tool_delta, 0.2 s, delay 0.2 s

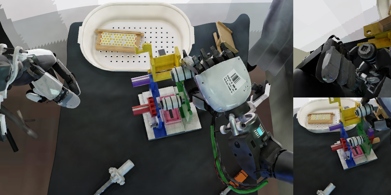R 72 647 313, -65 57 50, 23 78 -58, 29, tips 14 101 80, 16 46 85, 20 76 14, 36 76 4, 53 77 -6. L -167 656 261, 97 24 -2, -16 71 68, 32, tips 43 -99 62, 39 -41 65, 22 -65 6, 36 -66 -10, 51 -64 -22. Camera 843, -2 93 37, 100 2 0

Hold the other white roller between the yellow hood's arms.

R491494519503497507471t500500500 L500500500500500500498t500500500i500499500
